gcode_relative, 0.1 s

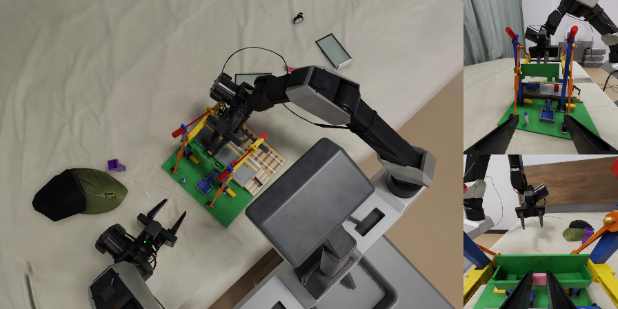R 394 11 163, -11 85 -51, 99 11 -4, 16. L 345 198 141, 24 -87 -43, -96 -26 0, 59. Camera 207 104 1060, 15 -14 -98, -67 -74 0

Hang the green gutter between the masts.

T1 G91 G1 X-0.4 Y-0.2 Z-1.7 A0.3 B-0.8 C-0.1 S0.0
